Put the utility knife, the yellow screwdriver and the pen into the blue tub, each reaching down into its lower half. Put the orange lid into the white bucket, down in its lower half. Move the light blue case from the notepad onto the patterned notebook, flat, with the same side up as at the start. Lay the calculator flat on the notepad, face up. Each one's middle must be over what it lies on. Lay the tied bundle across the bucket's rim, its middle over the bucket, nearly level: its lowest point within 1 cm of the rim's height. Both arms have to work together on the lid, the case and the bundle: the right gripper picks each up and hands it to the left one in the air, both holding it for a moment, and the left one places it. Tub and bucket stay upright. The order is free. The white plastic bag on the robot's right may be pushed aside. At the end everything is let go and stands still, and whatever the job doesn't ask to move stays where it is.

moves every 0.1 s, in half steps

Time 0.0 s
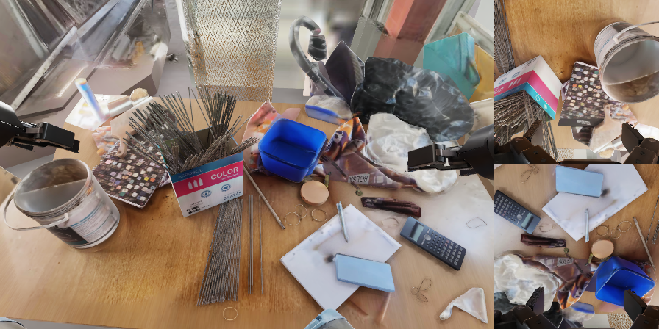C551 R587596324503588548400499507088 L409596337505588548400502507087

R503524510498490498477
R507548522494480494477
R512588539487464491477
R517610547485454489491
R519630555483446489500
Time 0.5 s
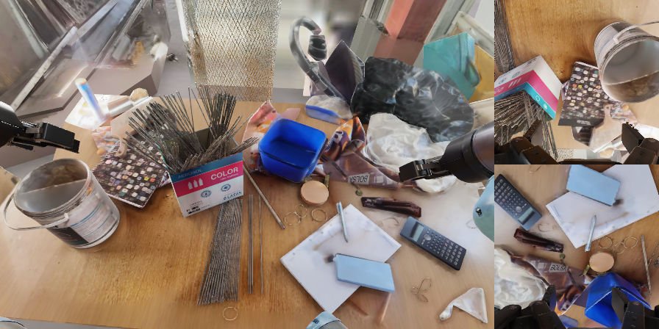C551 R590612331497591542401505484065 L409596337505588548400502507087

R519632557483444487500
R519634557481444487500
R519634557483444487500
R519634557483446487500
R519634557483444487500
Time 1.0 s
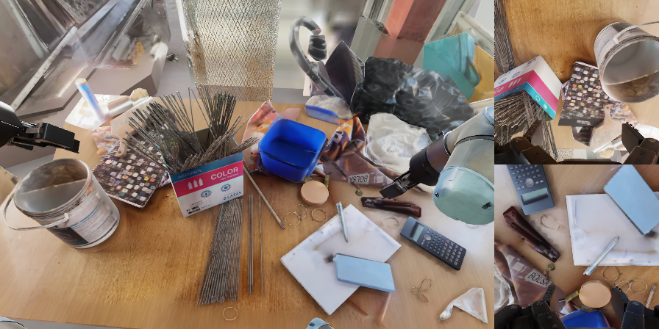C551 R594643344492596526419509442065 L409596337505588548400502507087

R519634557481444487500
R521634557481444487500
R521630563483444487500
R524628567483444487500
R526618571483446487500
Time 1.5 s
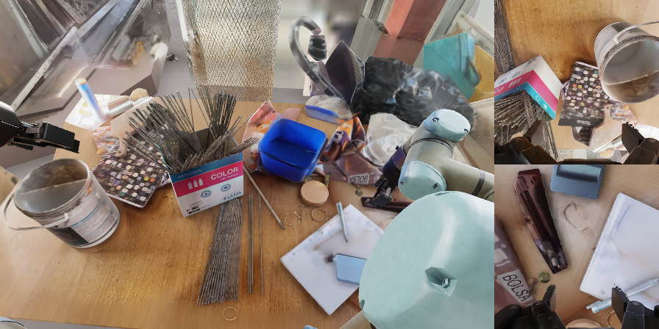C551 R599670357494599511450506414065 L409596337505588548400502507087

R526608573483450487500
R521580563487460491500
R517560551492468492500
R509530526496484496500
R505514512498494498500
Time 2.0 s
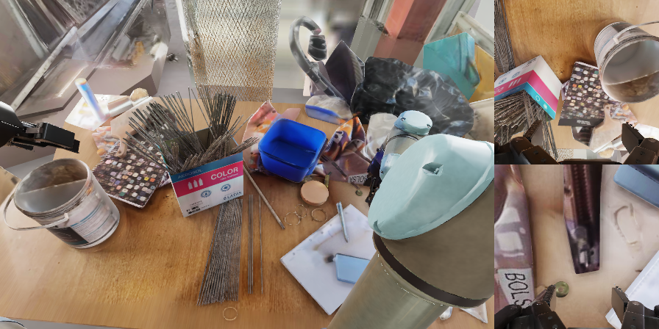C551 R604688369500600500478500402065 L409596337505588548400502507087

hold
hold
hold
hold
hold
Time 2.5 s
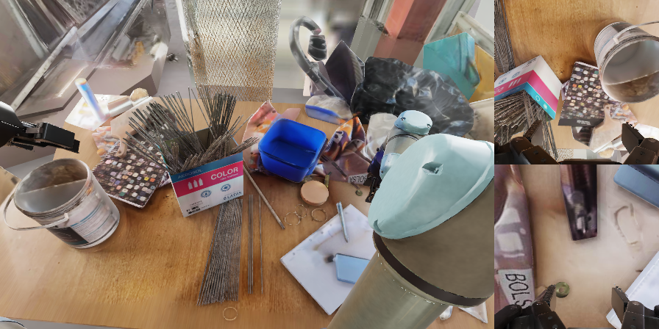C551 R604688370500600500478500402065 L409596337505588548400502507087

hold
R526502495500500500506
R551504489500500500506
R597508481500498500506
R621510480
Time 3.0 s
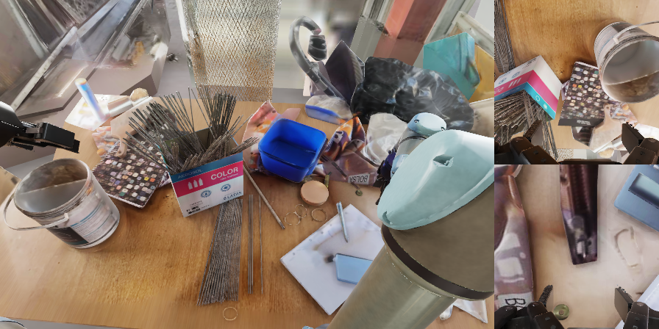C551 R615689367500600500478500402071 L409596337505588548400502507087

R641512476
R641514474
R621512478
R597510481
R563512489
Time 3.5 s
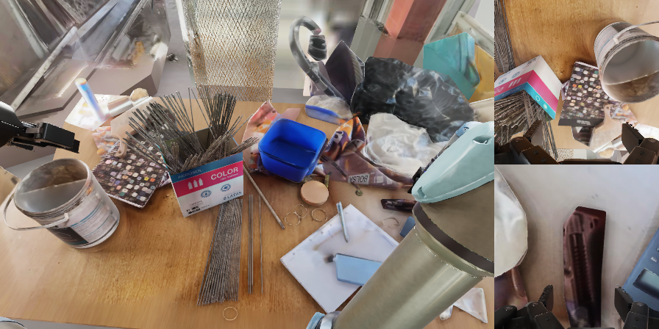C551 R642692362500600500479500402071 L409596337505588548400502507087

R548516489
R524520497
R514520499
R502520500
R502518500
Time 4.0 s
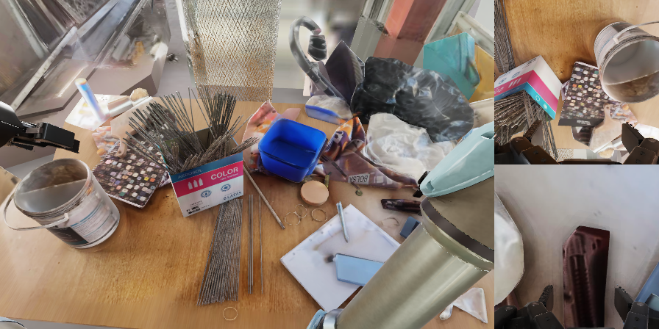C551 R647696362500600500479500402071 L409596337505588548400502507087

R500516498
R500516500
R500512498
R500512500
R500506500500498500460
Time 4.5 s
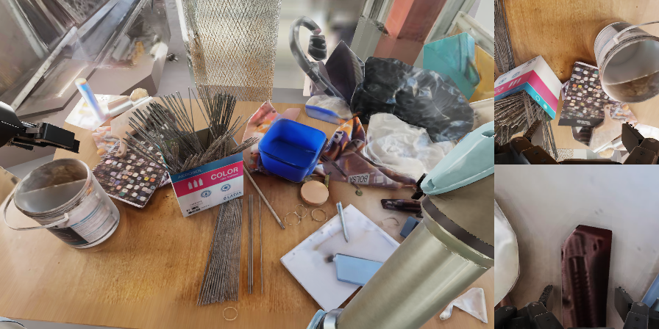C551 R647699362500600500479500402070 L409596337505588548400502507087

R500504500500498500460
R500500500500500500460
R500500500500500500460
R500500500500500500460
R500500500500500500460
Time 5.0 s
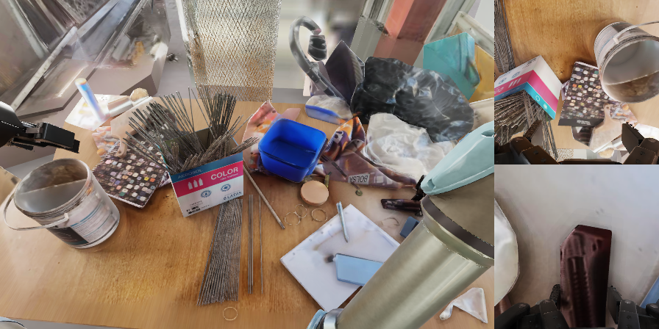C551 R647699362500600500479500402054 L409596337505588548400502507087

R500474500500500500460
R500448500
R486404507500504500490
R473384515500510500490
R434388534502522498490
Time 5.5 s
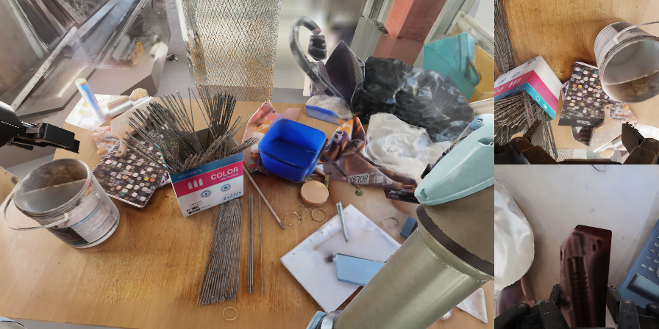C551 R645685362499600499477499403054 L409596337505588548400502507087

R406410547502530498490
R381430556500536500490
R381438558500538500490
R377442561500538500490
R377442561502538498490
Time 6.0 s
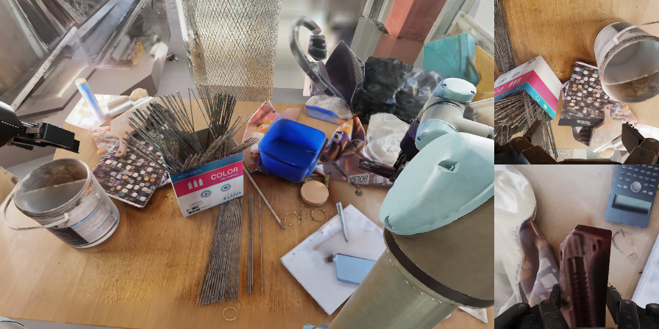C551 R617668376499600500448499414054 L409596337505588548400502507087

R375446561500538500490
R373450559500540500490
R371460561500540500490
R369470559500540500490
R367480559500540500490
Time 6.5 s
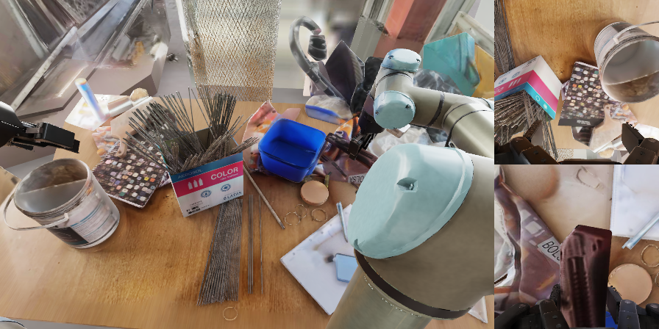C551 R587658390500600500424500435054 L409596337505588548400502507087

R367486559500540500490
R365494559500538500490
R365496557500538500490
R371498555500536500490
R377500553500536500490
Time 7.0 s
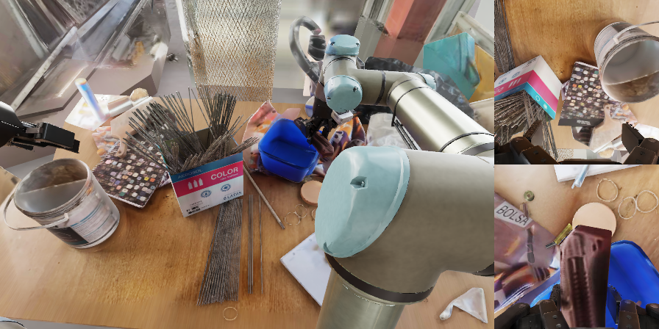C551 R557656403500600500408500461054 L409596337505588548400502507087

R404500541500528498490
R425500530500522498490
R465500516500510500490
R484500507
hold
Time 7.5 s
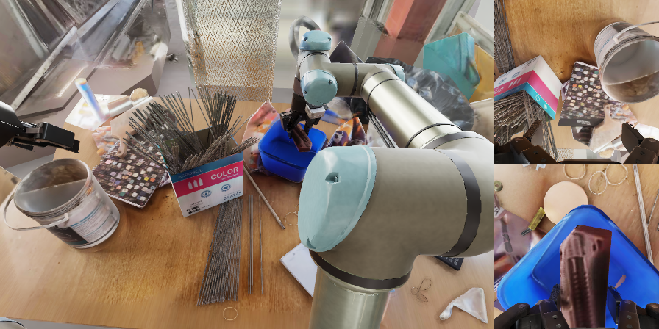C551 R545657408500600500404500472054 L409596337505588548400502507087

hold
hold
R502526498
R502554496500502500490
R502600496
R502624498
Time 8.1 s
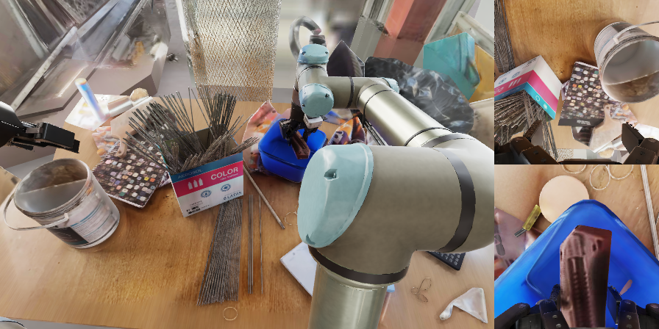C551 R545668408500600500404500473054 L409596337505588548400502507087

R502622498
R500604500
R500574500
R500560500
R500538500
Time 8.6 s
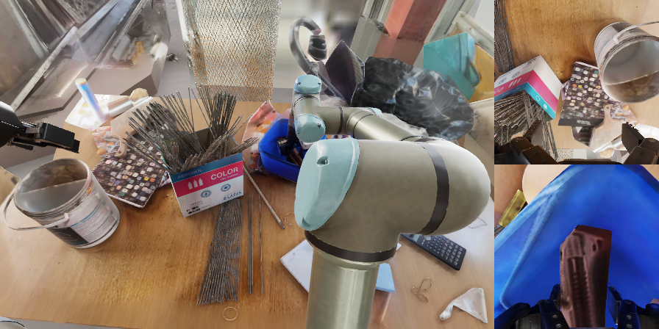C551 R545688408500600500404500473054 L409596337505588548400502507087

R500532500
R500524500
R500522498
R500518498
R500516498
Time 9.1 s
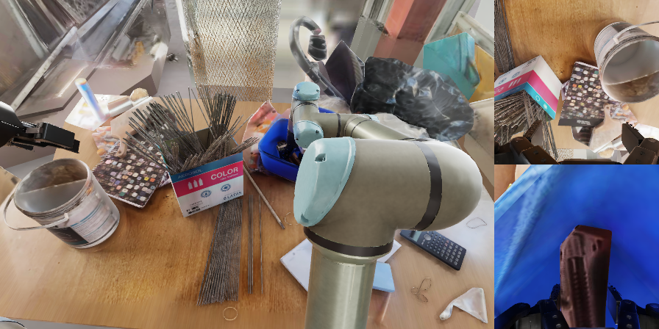C551 R545692408500600500404500473054 L409596337505588548400502507087

R500514500
R500512500
R500508500500500500515
R500504500500500500515
R500504500500500500515
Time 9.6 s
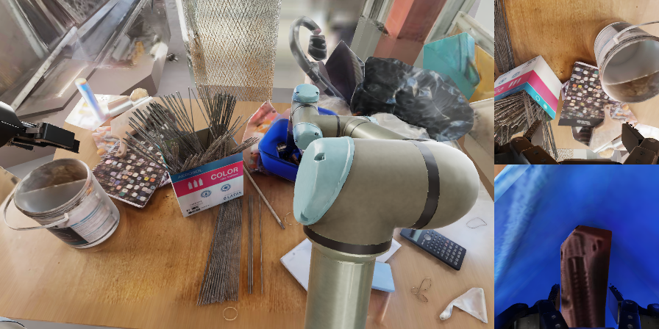C551 R545694408500600500404500473062 L409596337505588548400502507087

R500504500500500500512
hold
hold
hold
R500476498
R500450498
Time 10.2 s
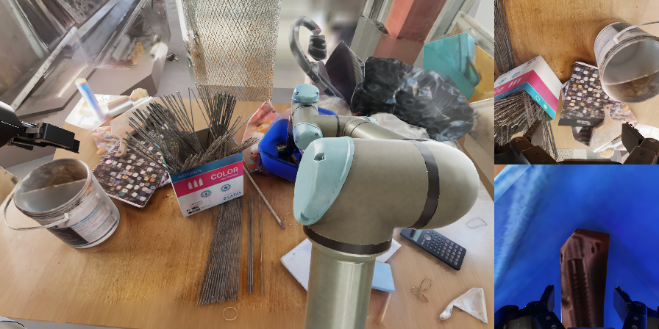C551 R545693407500600500404500473068 L409596337505588548400502507087

R500406500
R500380504
R500360502
R502356498
R514374463500508500520
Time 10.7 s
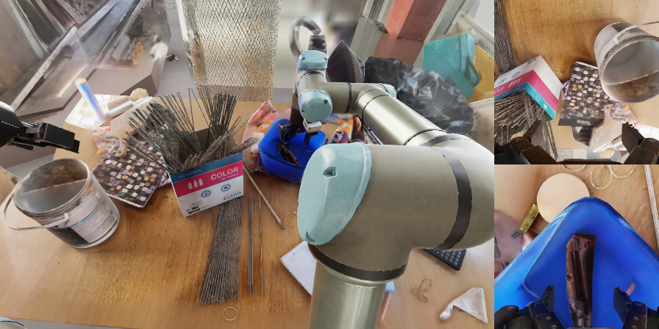C551 R545666407500600500404500474068 L409596337505588548400502507087

R526394430502516500520
R540442392502524500520
R544474378502526500508
R549498369500528500500
R549496369500528500500
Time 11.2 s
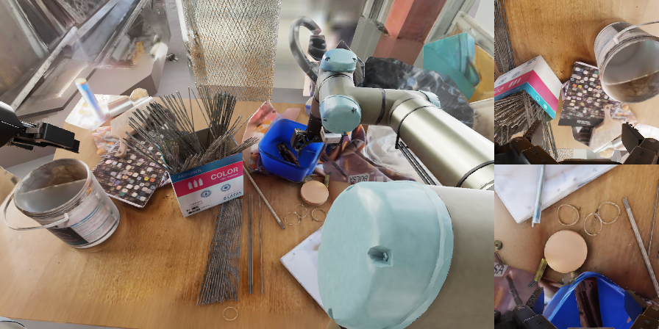C551 R555656381500600500400500492088 L409596337505588548400502507087

R544530387500526500500
R539562404502524500500
R523598449500514500500
R513606483500506500500
R502594508
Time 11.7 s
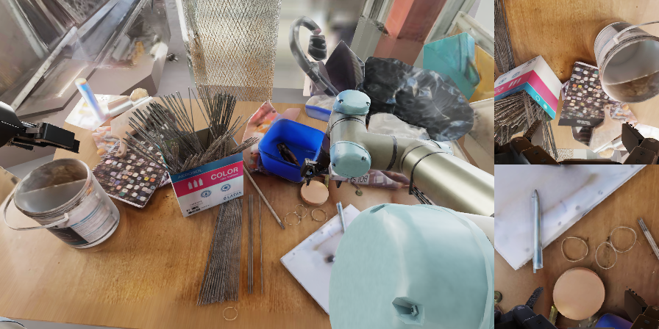C551 R561674367500600500400500505088 L409596337505588548400502507087

R500574506
R500536504
R500516502
hold
hold
R500526500
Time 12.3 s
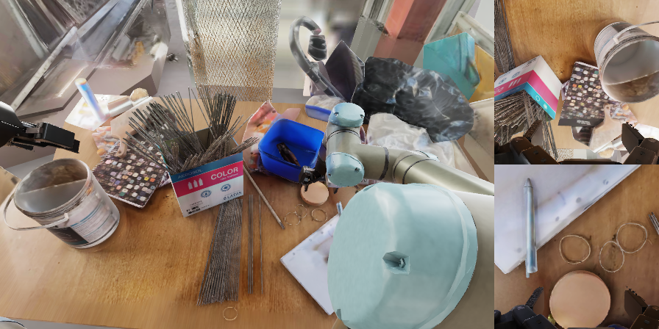C551 R561681367500600500400500505088 L409596337505588548400502507087

R500552498
R500574496500498500500
R500574496
R500562498
R500550498
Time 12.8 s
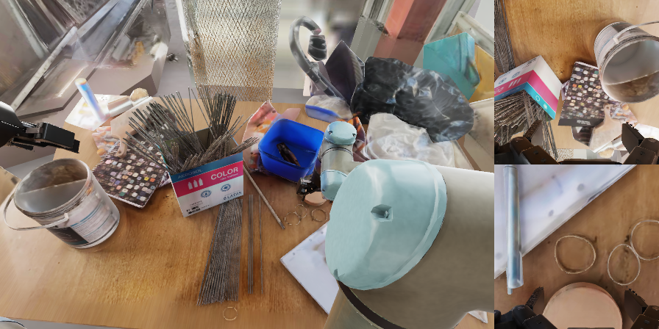C551 R561696367500600500400500504088 L409596337505588548400502507087

R500534500
R500528500
R500516506
R501512510
R501504514
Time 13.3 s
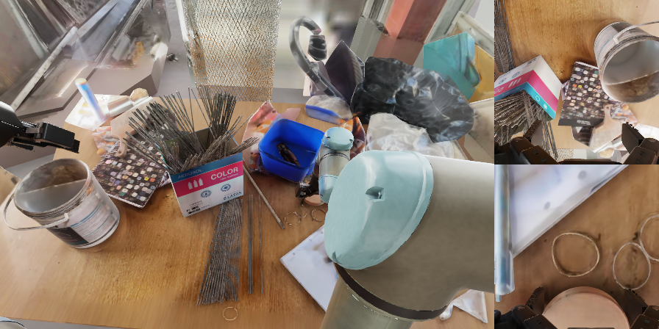C551 R561701368500600500400500504088 L409596337505588548400502507087

R501502514
R501498512
R501500510
R500500506500498500486
R500502502500498500486
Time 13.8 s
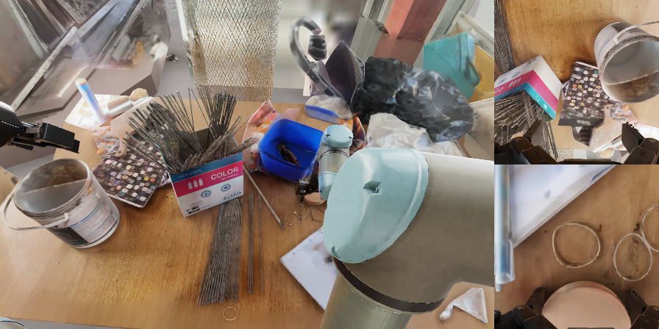C551 R561701370500600500400500504088 L409596337505588548400502507087

R498500500500498500487
R498500500500500500488
R498500498500500500488
R498500498500500500488
R501478488 L506502498498500496460
R505456478 L514506493496502492460
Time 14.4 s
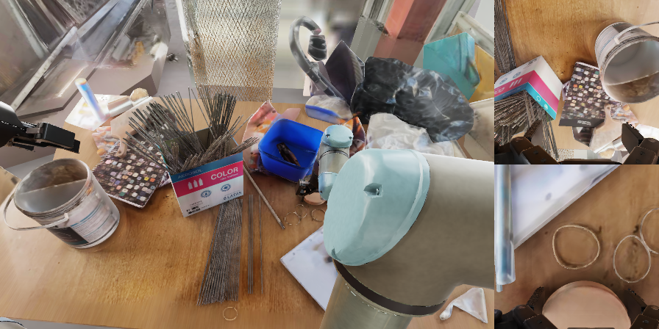C551 R561699369500600500400500504087 L410596337507588547400503508079

R508416462 L522510491491504488460
R505394452502496502490 L524510491491504488473
R481382441508484506490 L529512488487504487488
R457388436513472511490 L533514484487504483500
R428398434519460515490 L539518482485506479500
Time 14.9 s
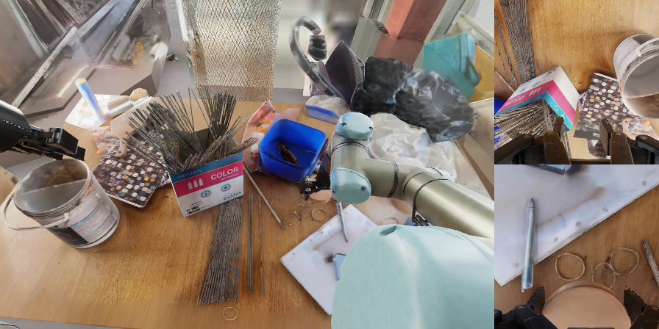C551 R557676357495600505400495492087 L416599334519590539402516510043

R414404434521454519490 L543518482485506477500
R405412437523452519490 L545520482483506477500
R405412437521452519490 L545520480481506477500
R401416437521452519490 L545522480481506477500
R397418437521450521490 L547520479483506477500
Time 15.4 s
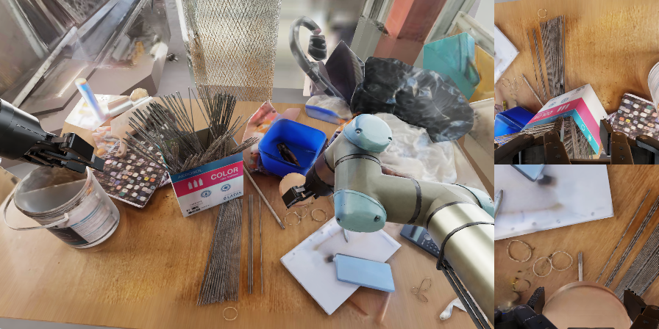C551 R536655342476596516413486453087 L427603329537589525407535512043

R387426442523450521490 L547520479483506477500
R383432444523450521490 L545520480483508477500
R377442448523450519490 L545520480481508475500
R375448451523448519490 L545520480481506475500
R367458455523448519490 L545520480483506477500
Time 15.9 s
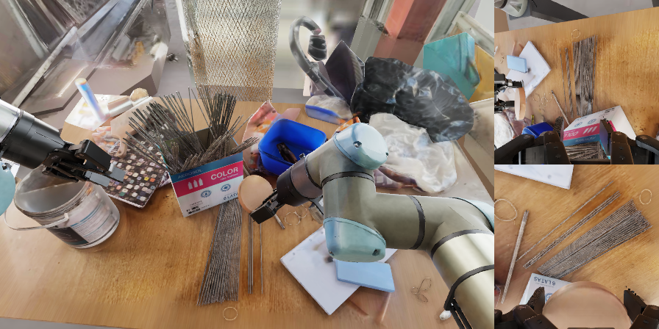C551 R508642330454587518441485420087 L437607324555583510417554510043

R366464457523450521490 L543520480483506479500
R362470461521452521490 L539516484485506481500
R362476465521452521490 L535514486487504481500
R368478469521454519490 L527512489489504485500
R376478471521456517490 L523512489491504486500
